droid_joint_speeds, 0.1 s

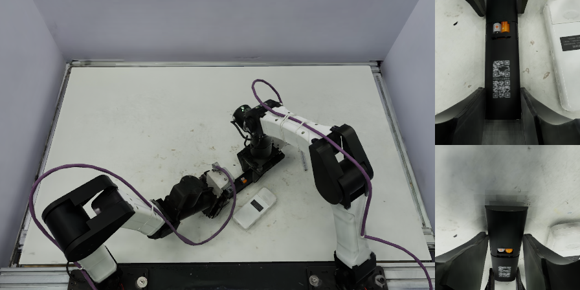R joints 33 122 91 -64 5 85, 305 -80 23, -2 -10 -99, -79 -61 8, 38. L joints -51 96 23 45 3 0, 235 11 19, 53 -71 -46, -80 -60 0, 40. Camera -153 26 947, 51 0 -86, -1 -100 0

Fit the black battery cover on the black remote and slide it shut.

[0.05, -0.01, -0.02, 0.01, -0.01, 0.05, 0.69, 0.00, 0.00, 0.00, 0.00, 0.00, 0.00, 0.78]
